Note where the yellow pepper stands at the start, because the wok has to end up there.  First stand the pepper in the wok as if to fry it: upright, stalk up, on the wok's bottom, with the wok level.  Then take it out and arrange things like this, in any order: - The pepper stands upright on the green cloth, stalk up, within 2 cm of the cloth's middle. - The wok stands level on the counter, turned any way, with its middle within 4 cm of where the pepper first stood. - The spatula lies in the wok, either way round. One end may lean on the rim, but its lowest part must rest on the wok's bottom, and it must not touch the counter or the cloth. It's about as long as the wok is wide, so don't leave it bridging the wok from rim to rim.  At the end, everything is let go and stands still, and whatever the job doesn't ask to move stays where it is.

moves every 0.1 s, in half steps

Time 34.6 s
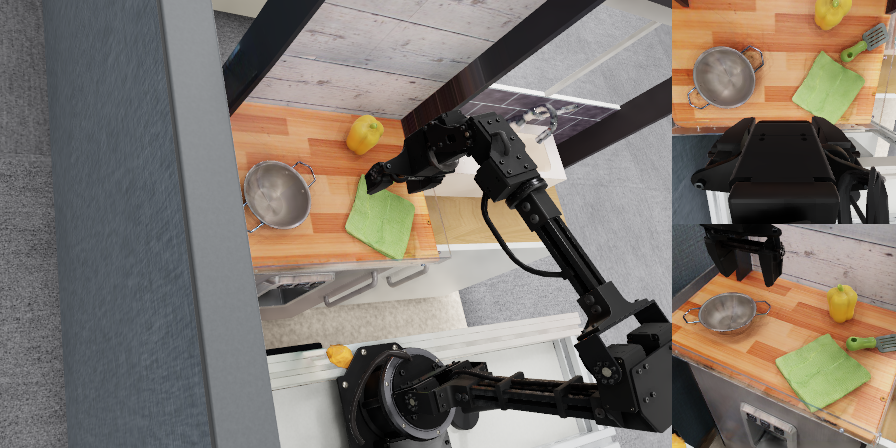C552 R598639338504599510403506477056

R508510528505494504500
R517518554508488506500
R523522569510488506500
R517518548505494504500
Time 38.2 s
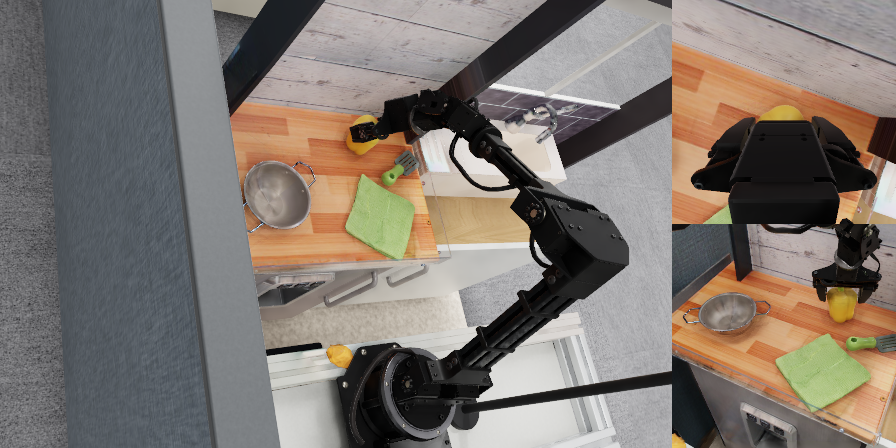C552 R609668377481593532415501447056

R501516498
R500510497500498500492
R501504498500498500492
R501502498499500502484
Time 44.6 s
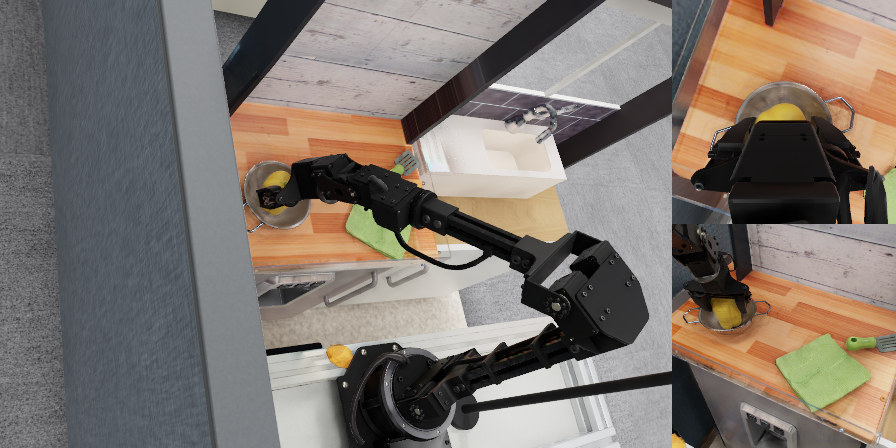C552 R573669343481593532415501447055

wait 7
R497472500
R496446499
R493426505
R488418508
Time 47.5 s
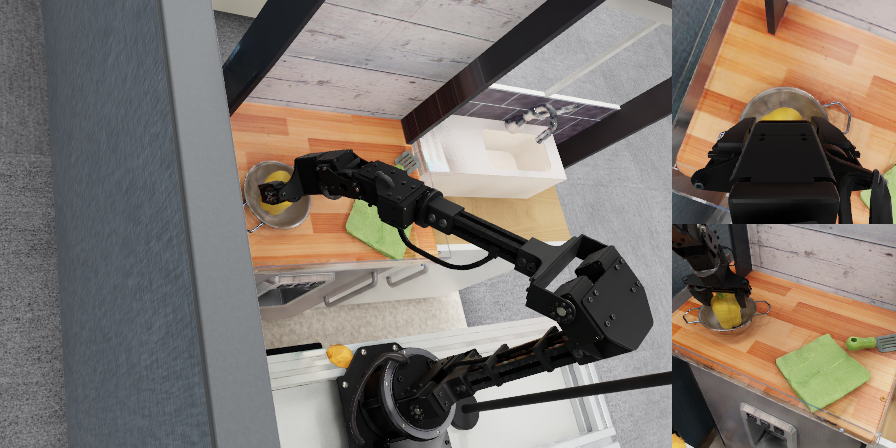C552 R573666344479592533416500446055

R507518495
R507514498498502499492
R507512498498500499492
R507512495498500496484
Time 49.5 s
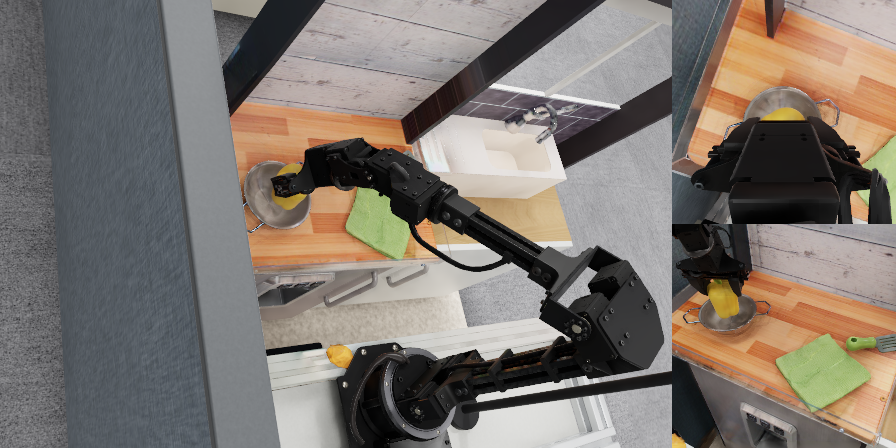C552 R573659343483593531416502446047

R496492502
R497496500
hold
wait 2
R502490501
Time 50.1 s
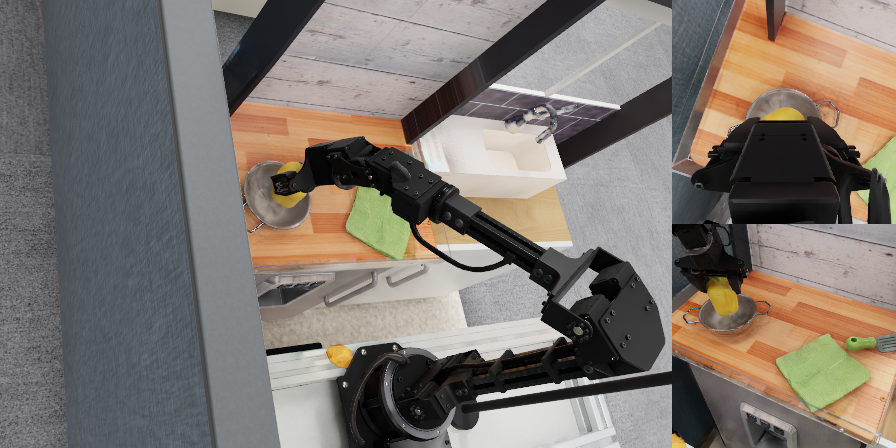C552 R573658343482593532416502447047

R504482501
R517484501500502503490
R530490505500506503490
R556502505501510498490
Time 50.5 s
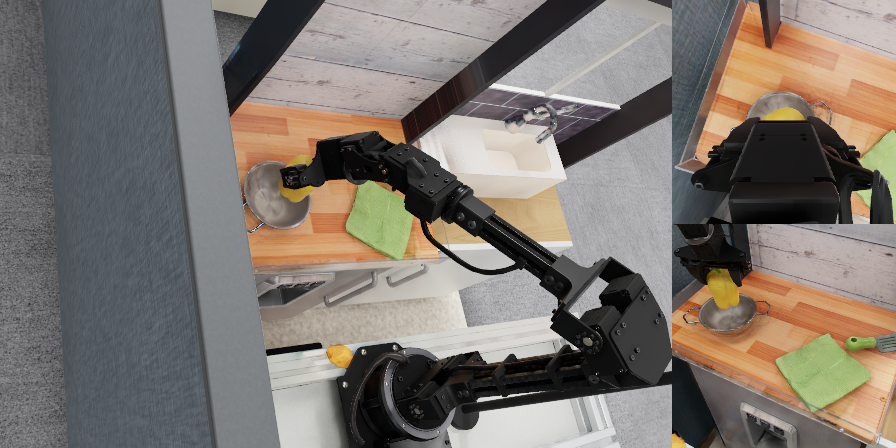C552 R576655344481592533414500449047

R576512507500514497490
R581516506498516499490
R581514506500516500490
R581514506500516500490
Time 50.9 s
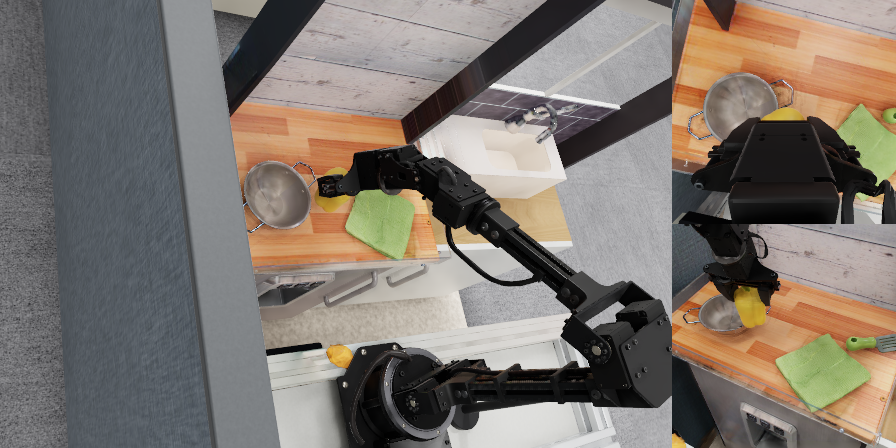C552 R590657345485593533409501458047

R583514507498516499490
R583514507501518498490
R584514506501518498490
R581514503498516499490
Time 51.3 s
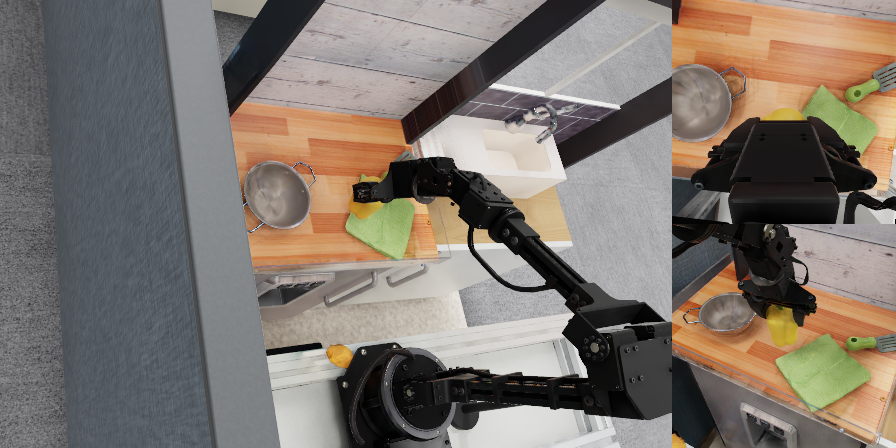C552 R605659346489593534406501467047

R577516505500518500490
R568516503500516500490
R558516500498512499490
R538514498498508499490
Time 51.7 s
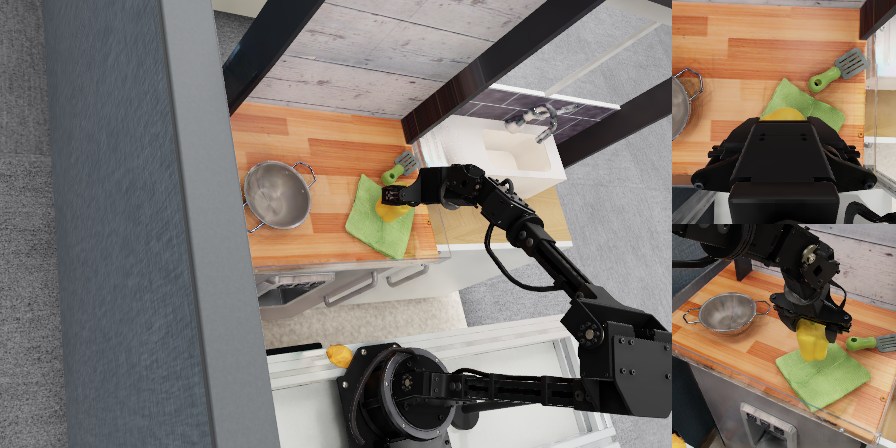C552 R616659348491593537403501475047

R527518496
R521526497498504499490
R515524495
R508524494
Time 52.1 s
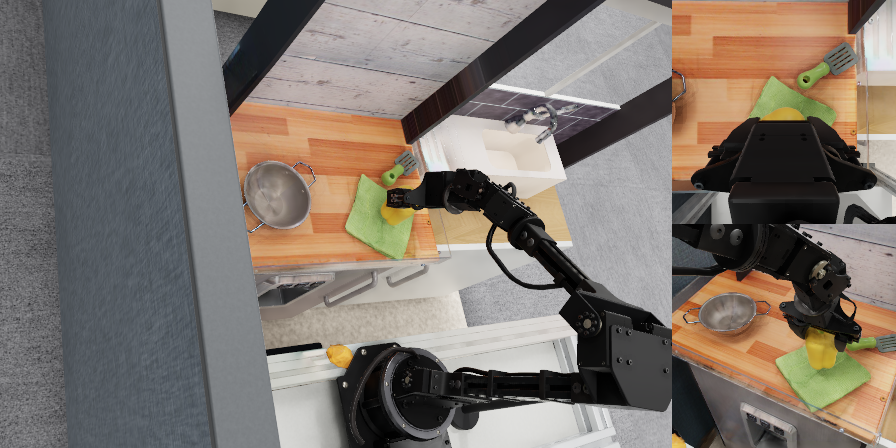C552 R619661348493592538402501479047

R504524495
R504528493
R504528493
R504526493
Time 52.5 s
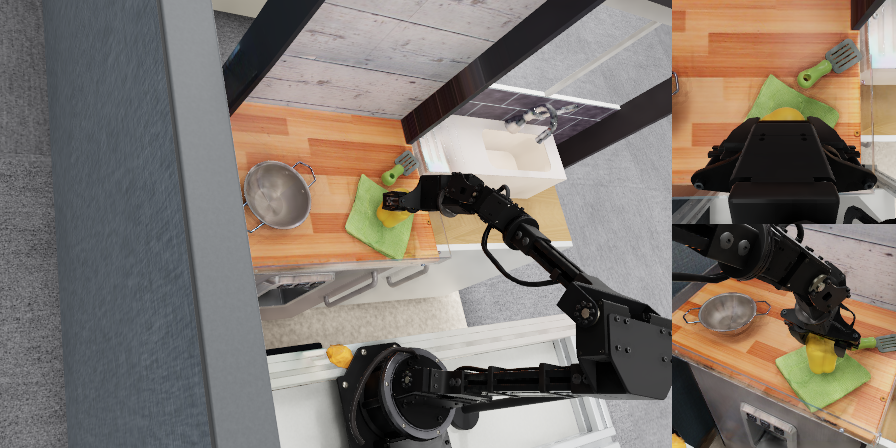C552 R620664348493592538402501479047

R504526493
R504522493
R504516493496498499514
R504510493496498499509
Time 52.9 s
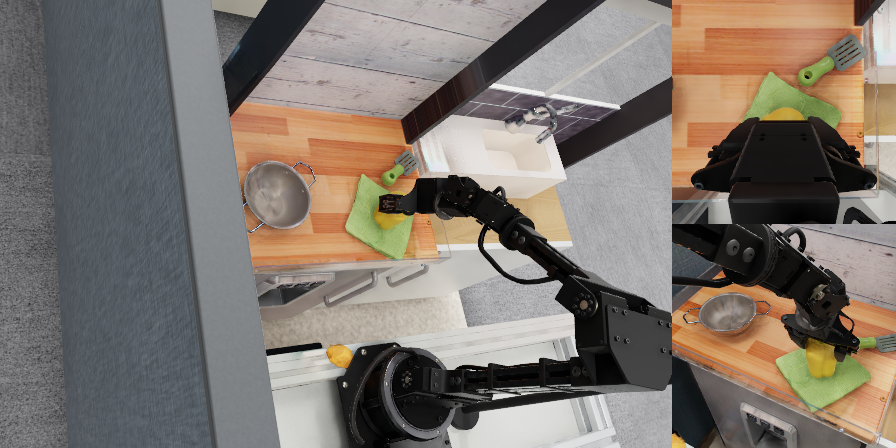C552 R620666348493592538402501479051

R504510493497500500507
R502510494
R502510494
R501508496
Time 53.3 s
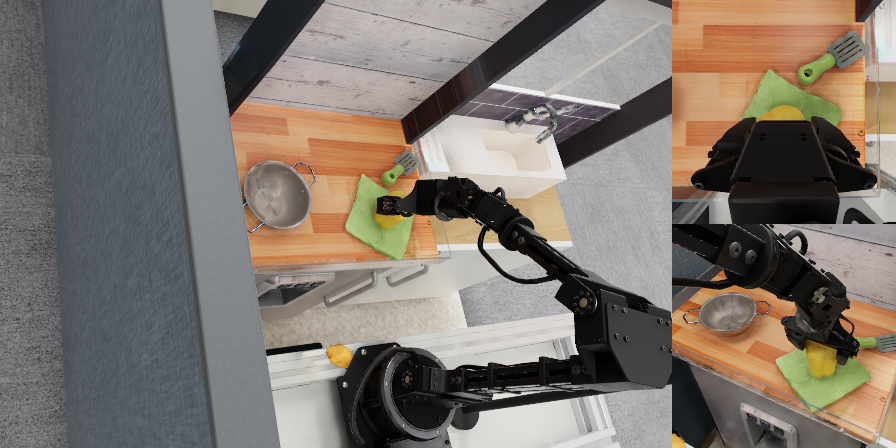C552 R620667347492593537402500479055

R501506496
hold
hold
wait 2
R502468504
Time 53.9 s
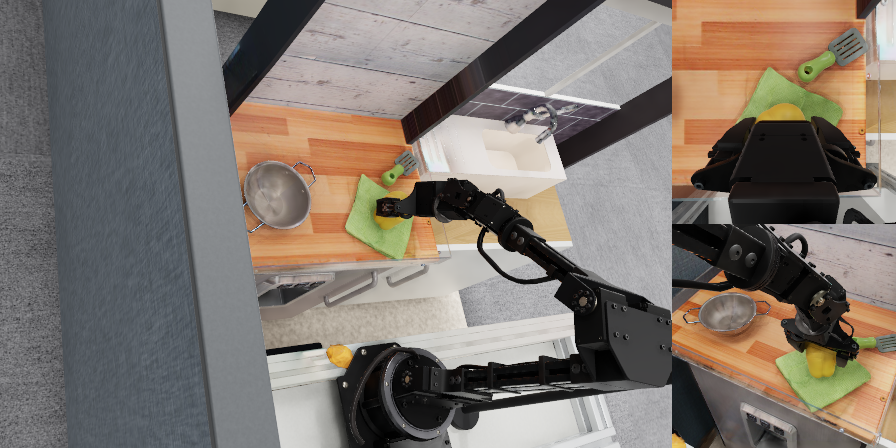C552 R620668347492593536402500478055

R504438508
R504444517498504499500
R506456526501510498500
R506480521490520502495
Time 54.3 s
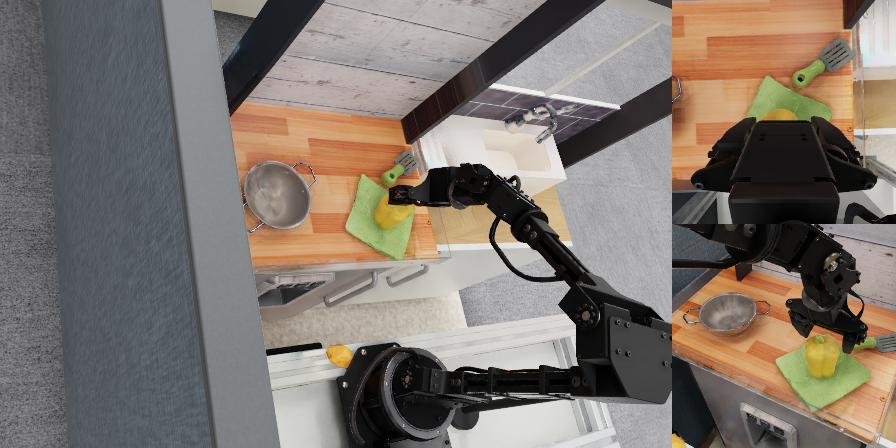C552 R621660349493594533401499484054

R506488521485530505495
R506494524482534506492
R506502524480534504495
R506504526480532504493
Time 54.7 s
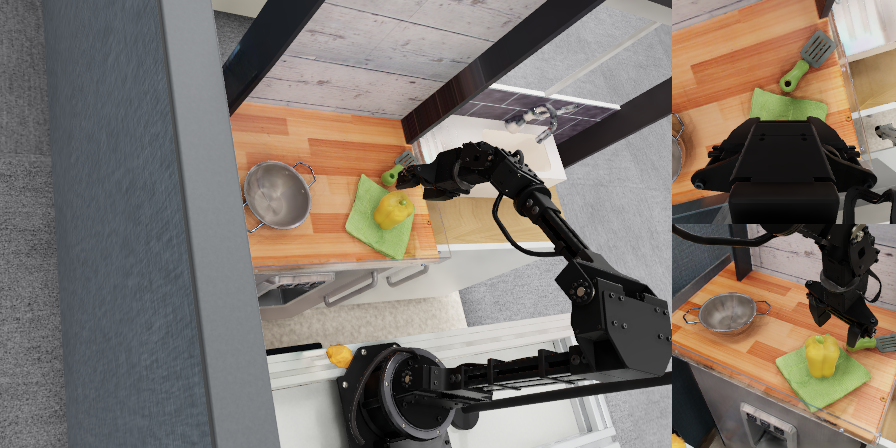C552 R622659353495597523401493509046

R506508526479532506495
R508508528480534504492
R508510528479534503494
R508510528479532503494
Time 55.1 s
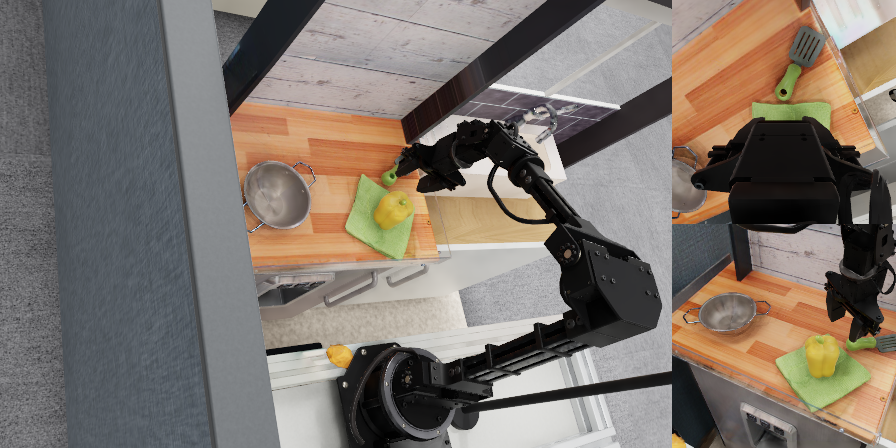C552 R623661358494599510406491533037

R508510528479534503500
R509510529480534504500
R509510529479534506500
R509506518487522502500
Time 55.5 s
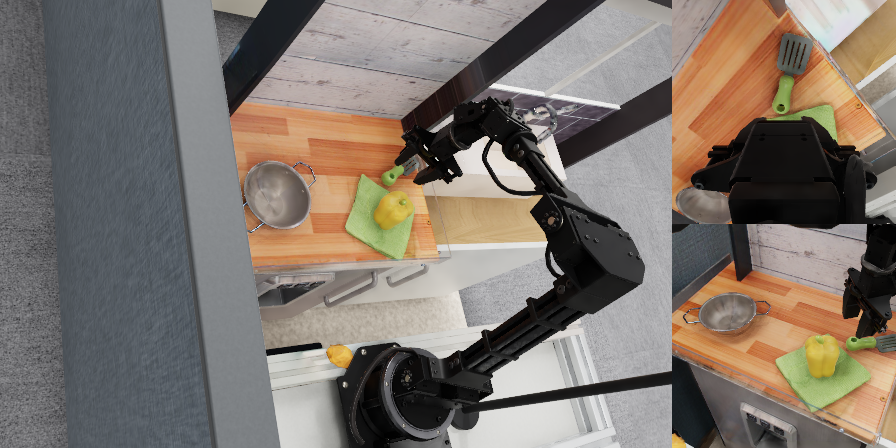C552 R624664362492600497415495553035

R505506515490520502500
R503502515488526505500
R503504518488524505500
R502506513490518502500
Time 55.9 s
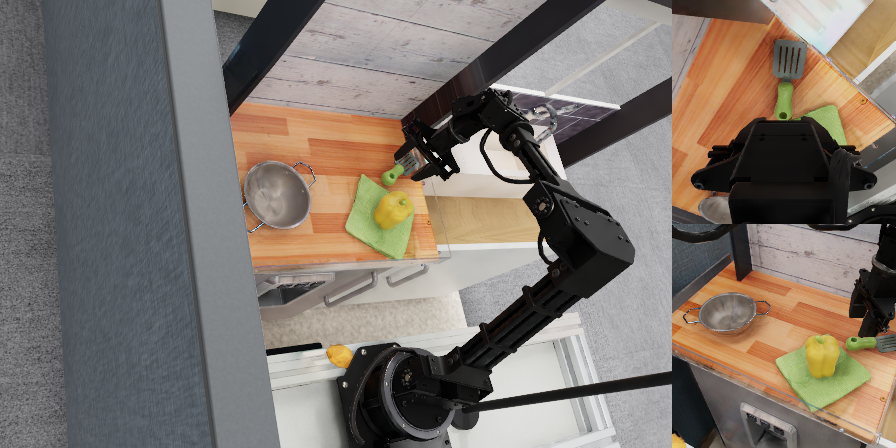C552 R625665365489599491424497564035

R501510508492518501500
R498512506490516502500
R498510509492516504500
R499504507496512502500
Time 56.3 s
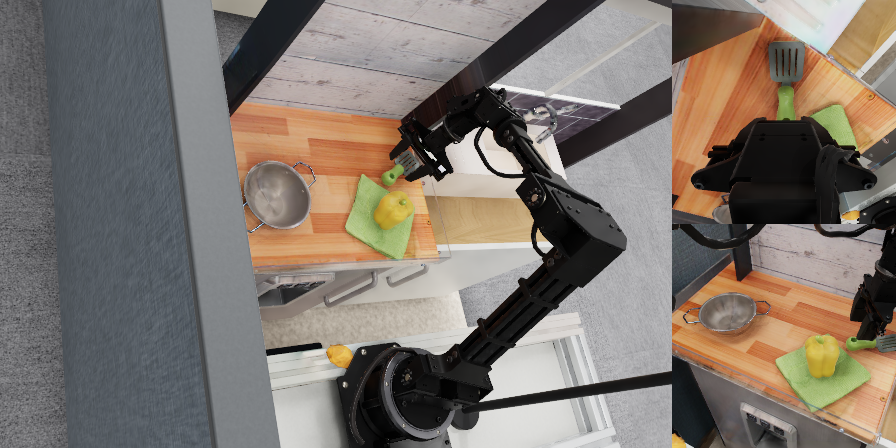C552 R624668365486598486430500571035

R502498504
R500496503
R500496503
R500496503
R500496503
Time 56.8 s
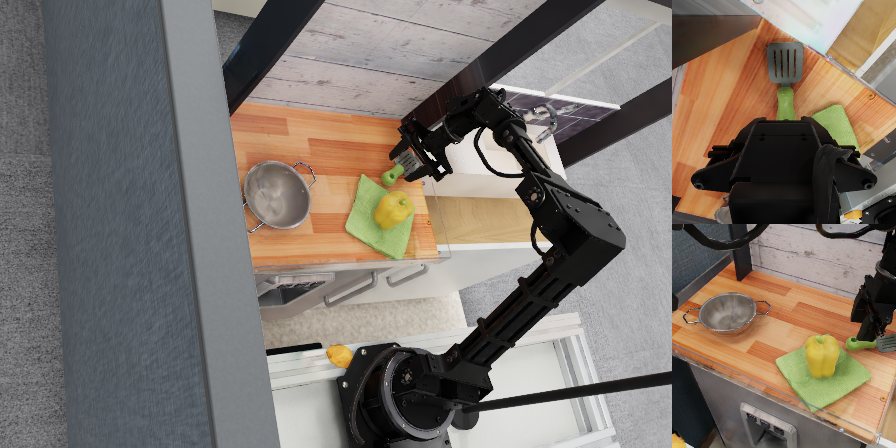C552 R625668366486598486431500572035

R500496503
hold
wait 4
R501512498
R504524495
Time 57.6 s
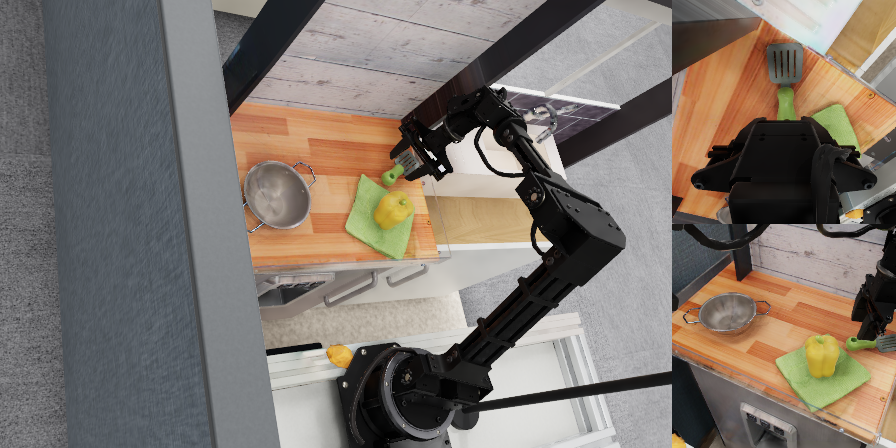C552 R625668366486598486432500573035

R505530494
R502522494
R501520493
R500518494
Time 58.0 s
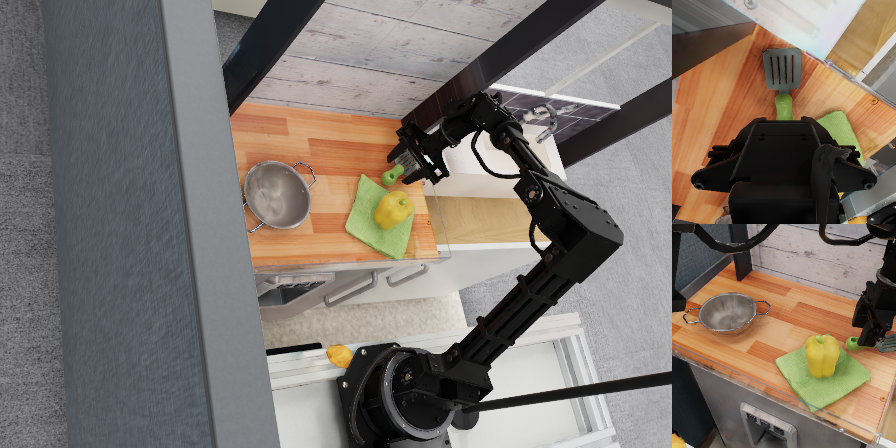C552 R625671366486598487433500574035

R500522494
R501522496
R498522496
R500522494
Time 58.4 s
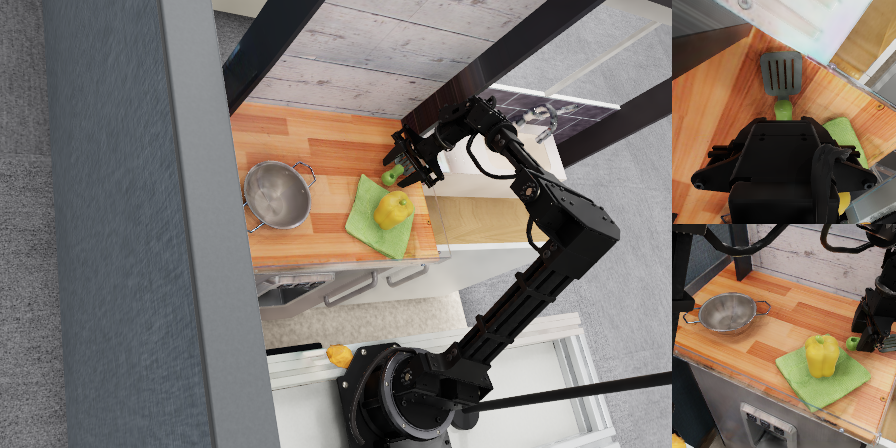C552 R625674366486598487433500574035

R500514494499496502492
R501508496500496500492
R498506496500496500484
R498506496500498500484
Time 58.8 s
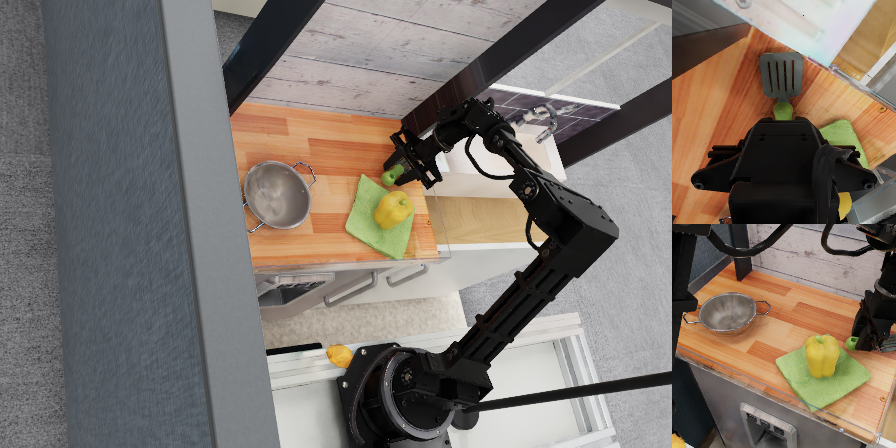C552 R625675366485598486433500574022

R498506496500498500485
R498506496498496499487
R498506496500498500492
R500504497500498500492
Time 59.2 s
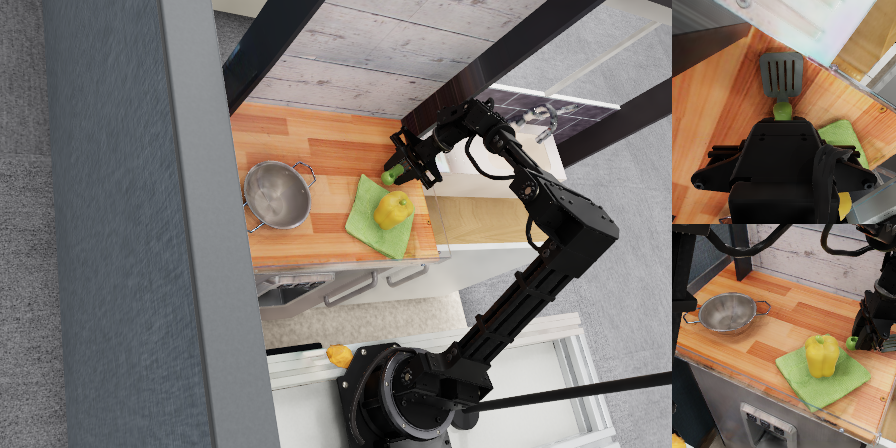C552 R625675366485598487433500574020

R501504498500498500492
R500504497
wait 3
R500470500
R502440501
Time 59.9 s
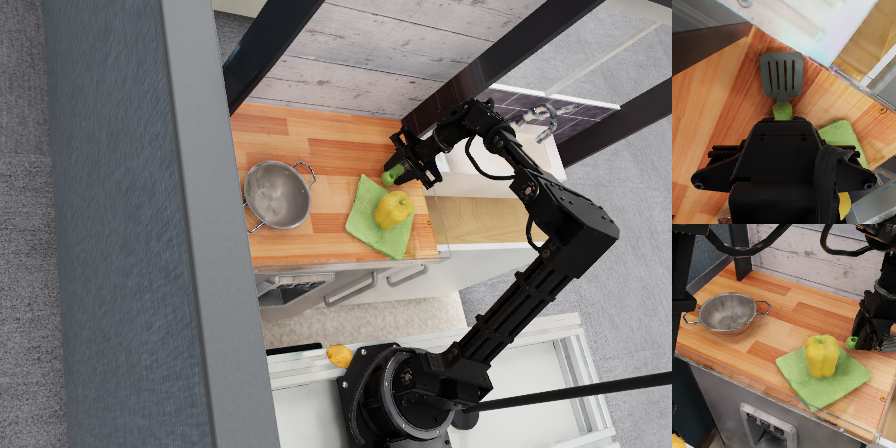C552 R625675365485598485432501573020

R494428500
R489428504
R473440501512494495490
R457456492515490492490
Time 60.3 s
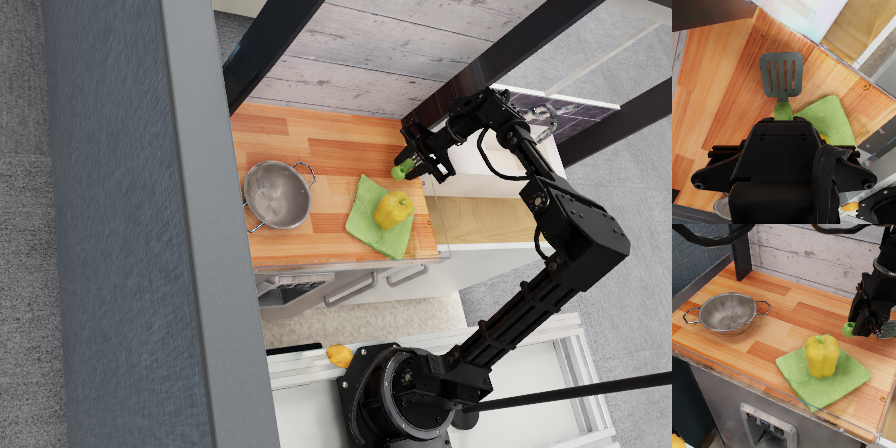C552 R623666363486598485430501571020

R437470481516484490490
R431480476518482491490
R428482473518482491490
R455482488514490493490
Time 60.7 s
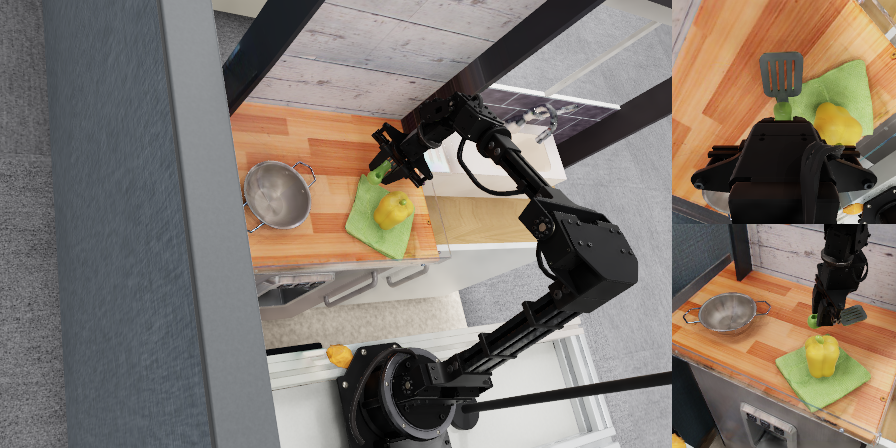C552 R610664357493599492422499562020

R456484487512490495490
R443488480515488492490
R430484474516484490490
R425482473516480493490
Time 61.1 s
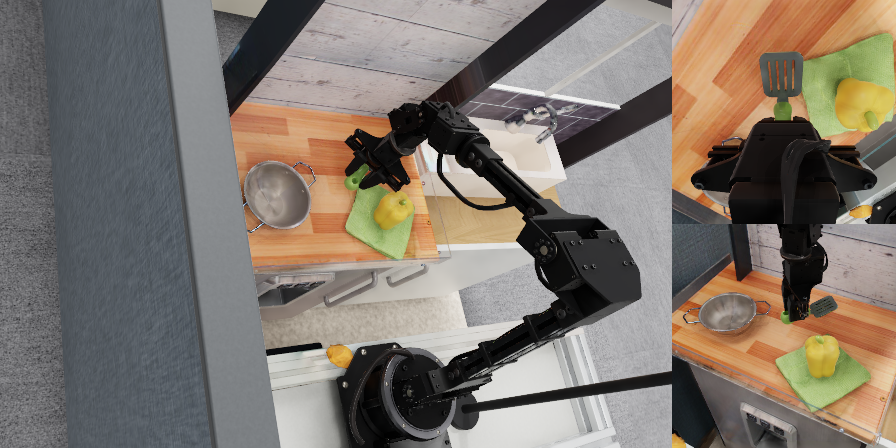C552 R600664353499600499416500555020

R427484475516480493490
R425486473516482493490
R450488484513490498490
R452486483513490498490
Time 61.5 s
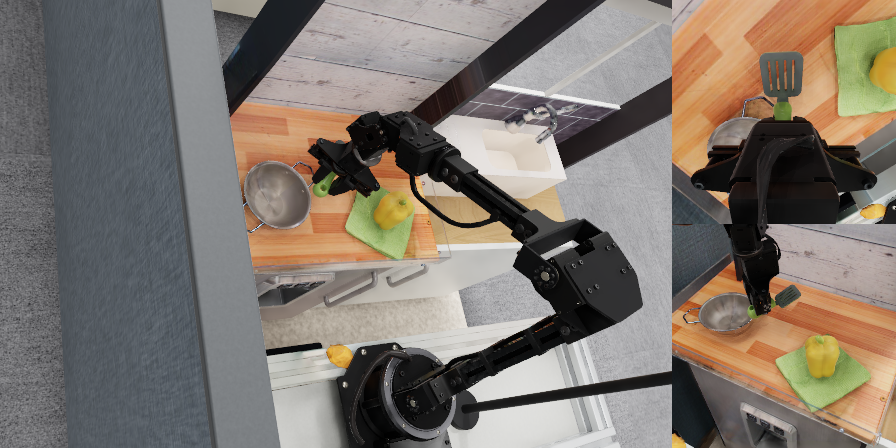C552 R589664348503600507411500546020

R447486482515488495490
R442486479514486496490
R449486483511488496490
R471486494508494499490
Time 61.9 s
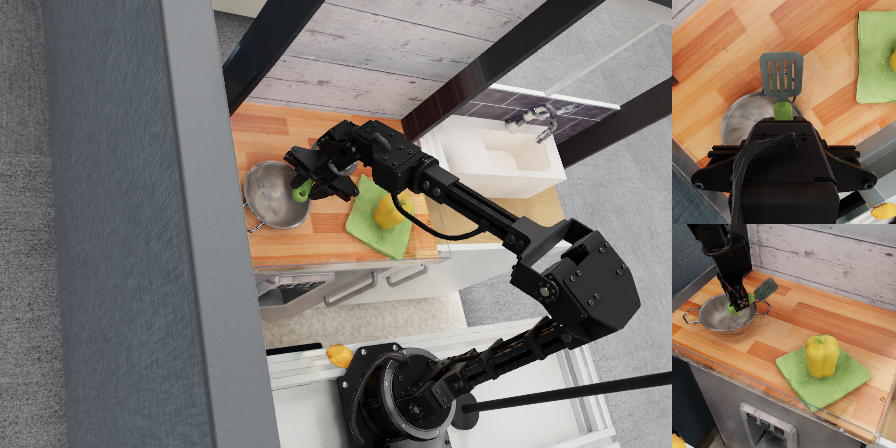C552 R581664344507599513408501539020

R475490495508496499490
R477492496510496498490
R474494494508494499490
R477494496507496501490
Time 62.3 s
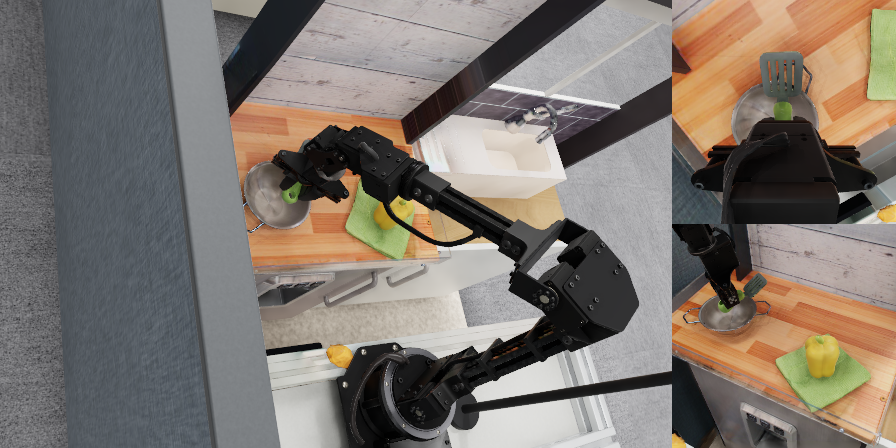C552 R576663343507598518406501534020

R486498498506498500490
R492502501507498498490
R496508502507496498490
R494508500506496500490
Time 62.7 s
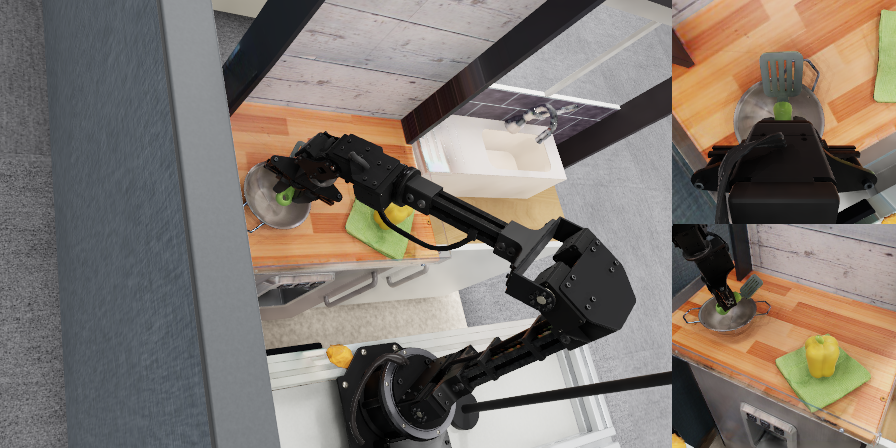C552 R575665342508597521405501531020

R495504503
R495496503
R496494505
R496492505
R496492505
R496492505
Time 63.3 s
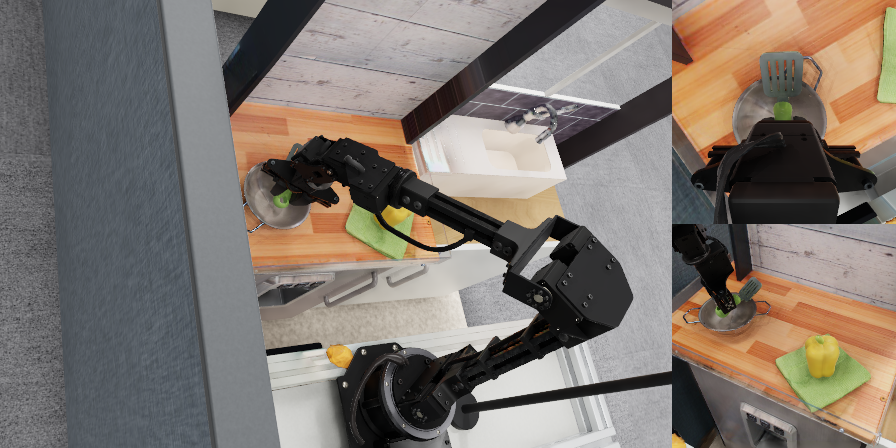C552 R575666342508597521405501530020

R498492506
R496492505
R497494503
R499496502
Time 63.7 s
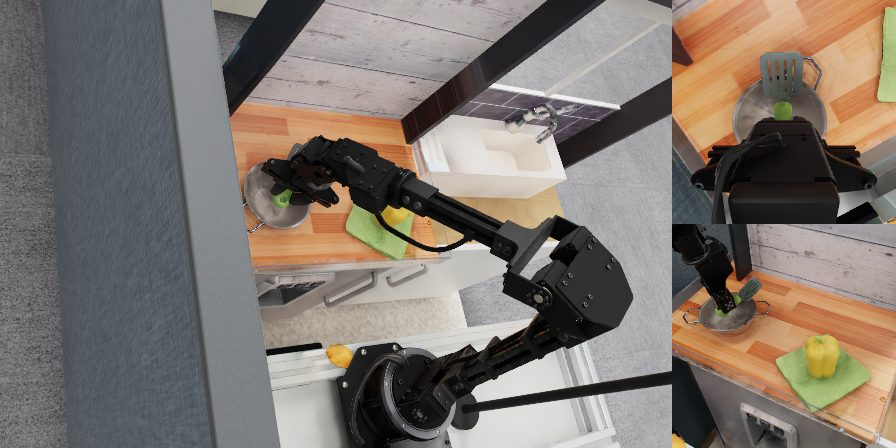C552 R575666342508597522405501531020

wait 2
R497510500
R494520500
R493520499
R496520499
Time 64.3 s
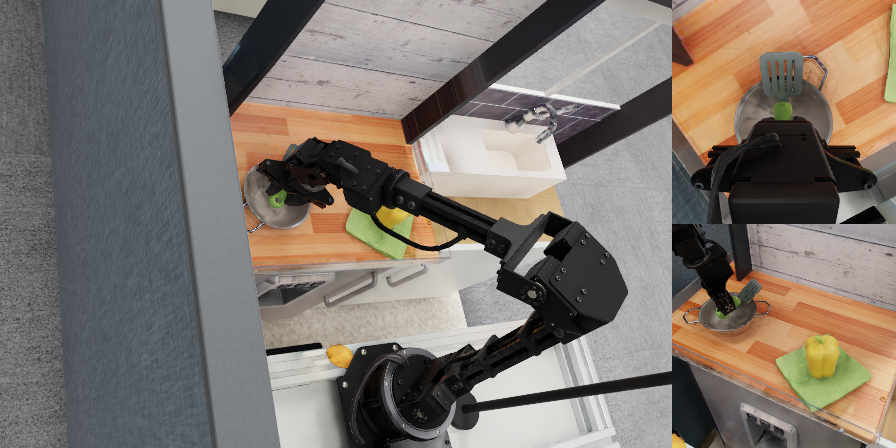C552 R574668342508597523405500531020

R498518499
R501520498
R503520497
R501520498
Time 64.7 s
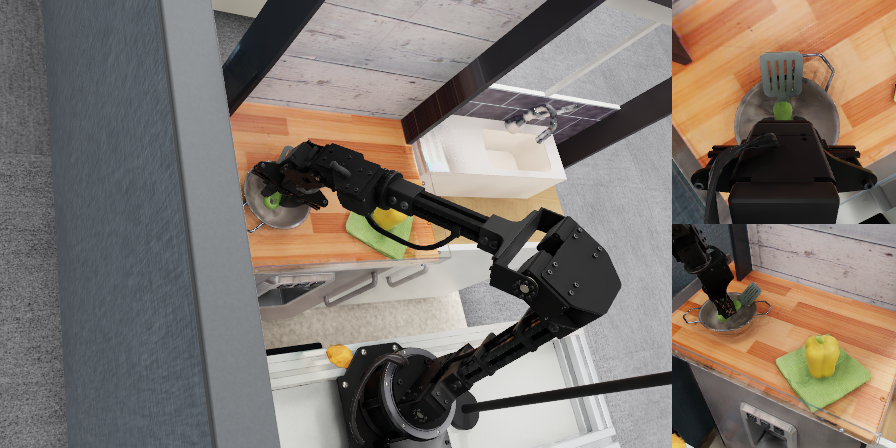C552 R573671343507597523405499531020

R503518497
R503510497500500497514
R503506497500500497510
R503504497498498499507
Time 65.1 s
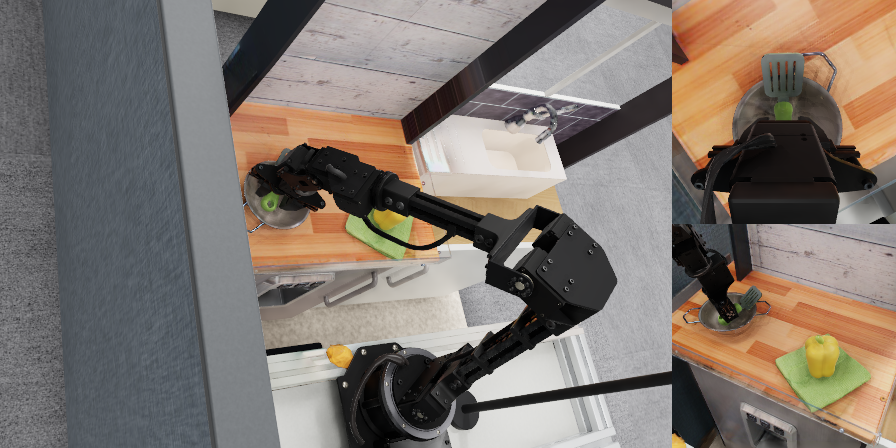C552 R573672343508597524405500531030

R503506497
R503506497
R501504498
hold
